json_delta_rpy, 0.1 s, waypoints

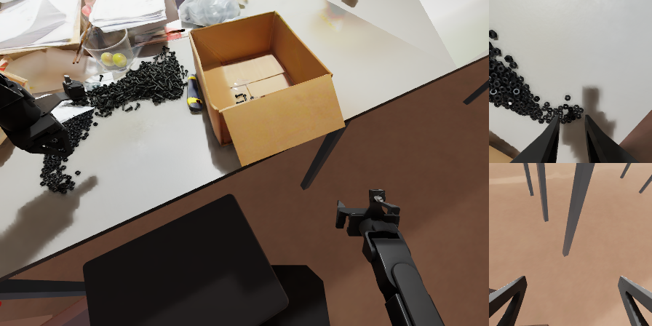R 421 -292 -135, 82 -11 -56, -3 -99 14, 99. L 463 398 89, 0 0 -100, -66 -75 0, 26. Base. Camera 218 24 455, 50 1 -87, 0 -100 -1

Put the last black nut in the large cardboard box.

{"right": {"position": {"x": 0.4, "y": 1.0, "z": -0.8}, "rotation": {"roll": -0.2, "pitch": -0.2, "yaw": -0.1}}, "left": {"position": {"x": -7.1, "y": 10.4, "z": -26.6}, "grip": 0.27}}
